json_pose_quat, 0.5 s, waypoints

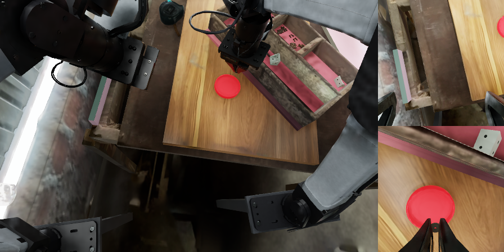R 361 -201 106, 3 -12 -99, -61 -79 8, 9. L 307 64 240, 40 -19 -89, -45 -89 -2, 90. Camera 54 2 598, 31 -10 -95, -13 -99 6
{"right": {"position": [0.361, -0.201, 0.106], "rotation": [0.052, 0.945, -0.322, 0.035], "gripper": 0.009}, "left": {"position": [0.307, 0.064, 0.240], "rotation": [0.046, 0.946, -0.229, 0.225], "gripper": 0.090}}

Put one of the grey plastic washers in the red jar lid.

{"right": {"position": [0.362, -0.185, 0.083], "rotation": [0.042, 0.920, -0.380, 0.086], "gripper": 0.004}, "left": {"position": [0.307, 0.063, 0.240], "gripper": 0.091}}
